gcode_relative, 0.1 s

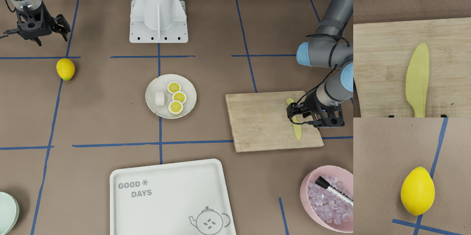R 240 -385 139, -7 -3 -100, 24 -97 1, 87. L 517 516 36, -8 1 -100, -2 -100 0, 58. Camera 854 -1 801, -41 7 -91, 6 100 5

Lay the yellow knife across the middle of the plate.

T1 G91 G1 X0.0 Y0.0 Z0.0 A0.0 B0.0 C0.0 S87.5
T2 G91 G1 X0.5 Y-0.1 Z0.0 A0.1 B0.1 C0.0 S17.9
